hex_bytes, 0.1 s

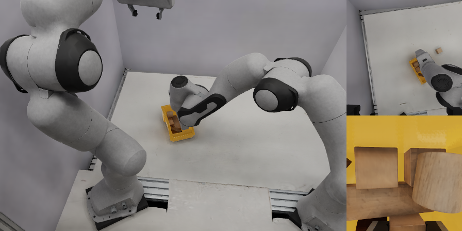R 28 958 858, 2 98 19, -27 -18 95, 30. L -96 431 876, 1 100 0, 97 -1 -26, 78. Camera 993, 0 74 67, 100 0 0

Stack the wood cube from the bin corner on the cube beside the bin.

7FB7F0779800800800BDE800800800800800800015
